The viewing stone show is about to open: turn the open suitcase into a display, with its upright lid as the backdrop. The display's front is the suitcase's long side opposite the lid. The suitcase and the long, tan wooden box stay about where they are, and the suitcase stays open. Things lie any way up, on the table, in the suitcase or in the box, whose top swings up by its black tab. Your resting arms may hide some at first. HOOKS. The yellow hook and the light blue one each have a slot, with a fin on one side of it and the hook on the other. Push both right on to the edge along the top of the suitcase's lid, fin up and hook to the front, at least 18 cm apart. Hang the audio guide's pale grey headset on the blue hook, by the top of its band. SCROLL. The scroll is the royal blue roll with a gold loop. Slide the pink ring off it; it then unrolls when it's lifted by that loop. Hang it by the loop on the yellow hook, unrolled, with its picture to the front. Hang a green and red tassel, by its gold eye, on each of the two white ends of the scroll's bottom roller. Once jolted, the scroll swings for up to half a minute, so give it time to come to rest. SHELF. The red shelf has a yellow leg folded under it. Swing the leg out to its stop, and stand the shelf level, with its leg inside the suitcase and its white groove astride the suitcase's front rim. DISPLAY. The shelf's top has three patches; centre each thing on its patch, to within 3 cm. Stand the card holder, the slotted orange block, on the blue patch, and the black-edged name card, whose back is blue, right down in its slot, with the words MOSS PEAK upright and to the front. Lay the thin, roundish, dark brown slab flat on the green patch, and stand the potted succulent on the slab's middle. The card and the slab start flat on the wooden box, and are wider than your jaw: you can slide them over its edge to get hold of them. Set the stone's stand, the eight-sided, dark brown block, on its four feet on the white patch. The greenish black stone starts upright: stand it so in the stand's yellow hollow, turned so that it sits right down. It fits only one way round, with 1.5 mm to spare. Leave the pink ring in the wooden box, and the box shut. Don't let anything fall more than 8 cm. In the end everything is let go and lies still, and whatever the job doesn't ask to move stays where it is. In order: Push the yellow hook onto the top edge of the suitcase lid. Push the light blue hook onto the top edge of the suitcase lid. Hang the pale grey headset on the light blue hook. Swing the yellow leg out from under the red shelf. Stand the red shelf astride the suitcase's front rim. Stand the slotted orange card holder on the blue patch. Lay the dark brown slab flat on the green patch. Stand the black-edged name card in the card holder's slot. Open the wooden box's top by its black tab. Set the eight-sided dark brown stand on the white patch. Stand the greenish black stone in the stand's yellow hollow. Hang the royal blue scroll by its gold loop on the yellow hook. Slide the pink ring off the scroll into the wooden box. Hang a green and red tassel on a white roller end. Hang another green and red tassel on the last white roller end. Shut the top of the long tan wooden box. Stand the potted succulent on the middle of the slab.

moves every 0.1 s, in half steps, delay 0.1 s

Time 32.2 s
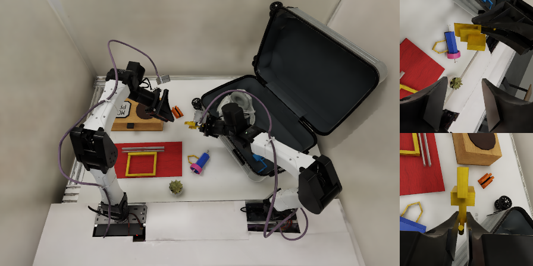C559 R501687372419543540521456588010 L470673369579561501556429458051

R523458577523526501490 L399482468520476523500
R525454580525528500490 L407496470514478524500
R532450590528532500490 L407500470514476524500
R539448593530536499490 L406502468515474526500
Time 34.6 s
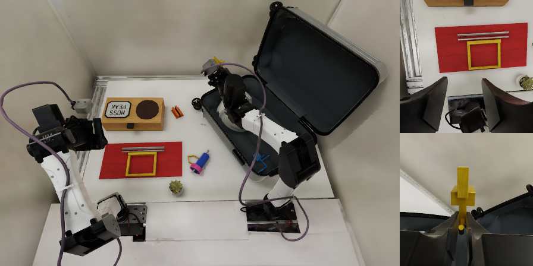C559 R528653422484498599569428510010 L410669340503575566600493504051

R581436534527542510491 L468498504503494517500
R591426538530548513490 L474502508501496511500
R599424536531550515491 L477502508500496509500
R602428530532552516490 L479504507500498509500
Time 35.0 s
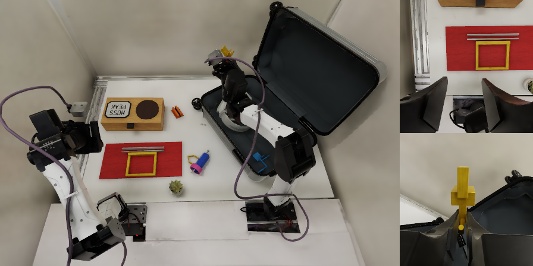C559 R536645428502487599573432489010 L408668340499574567600497505051

R602430522531552519490 L482504505499498507500
R601434516532550521490 L487502505
R602438509531550522490 L492500502
R603442504531548522490
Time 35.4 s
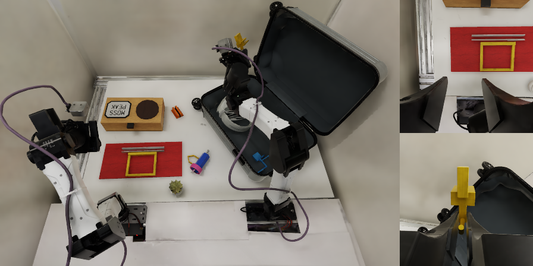C559 R547636432525474593574442464010 L406669341496575566600500506051

R603444499532546523490
R601450496532544523490
R599456492530544524490 L503498498
R599462488530542524490 L503498498
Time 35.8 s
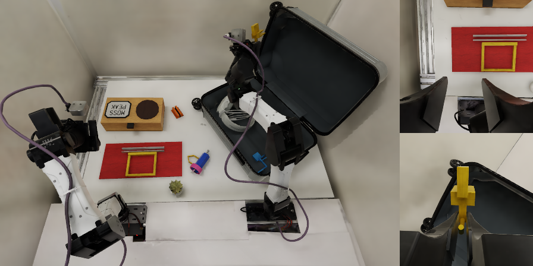C559 R560628432547465581570459441010 L405669341496575566600500506051

R597466484528540525490 L503498498
R593472482527536524490 L503498498
R583478485523532521490 L503498498
R570486486520526519490
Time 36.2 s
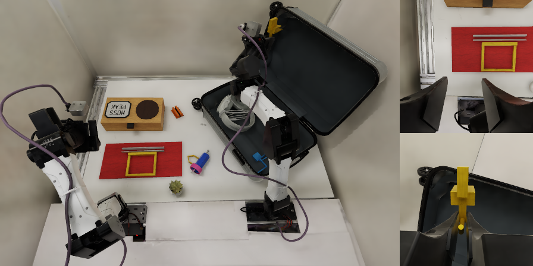C559 R571622430565460565563480425010 L405669341496575566600500506051

R549496493510518510490
R541502495506514506490
R537502497502514503490
R539502501502514503490
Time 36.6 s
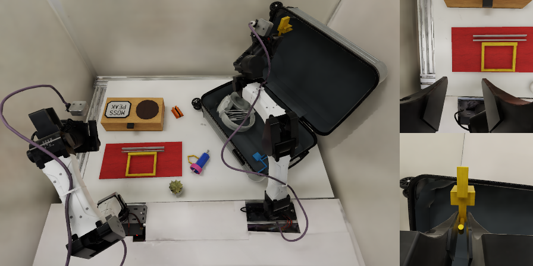C559 R576621428572460557559493420010 L405669341496575566600500506051

R538502502501512502490
R536504503498512501490
R534504504498510501490
R532504505498510501490
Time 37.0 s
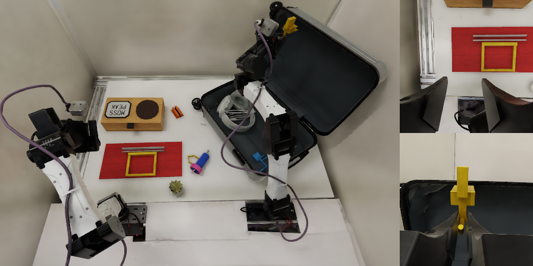C559 R580619427576461551556500417010 L405669341496575566600500506051

R529506507495510498490
R523508508494508497490
R518510511490506494490
R514510513489504493490
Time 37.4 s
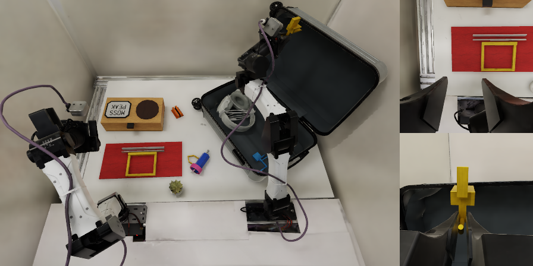C559 R582619426579461548554504416010 L405669341496575566600500506051

R512510514489504493490
R512510514488504491490
R511508512489504493490
R506506510490502494490
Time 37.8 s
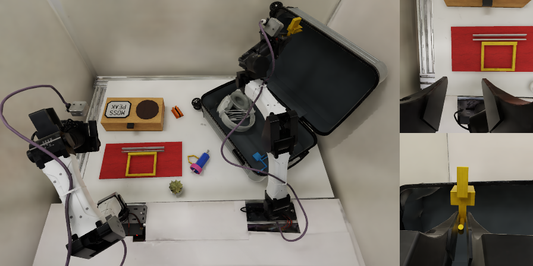C559 R584620427579461547552502415010 L405669341496575566600500506051

R499502507493500495490
R496498505495498496490
R495496503
R495496503
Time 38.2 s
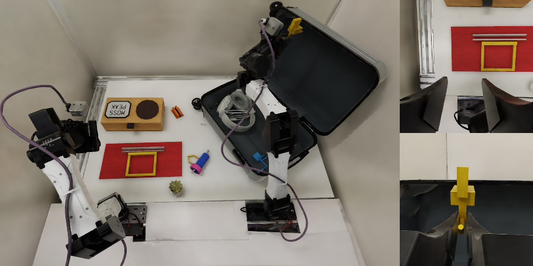C559 R584621428579462548551498414010 L405669341496575566600500506051

R496494500
R497496499
R497496499
R499496498
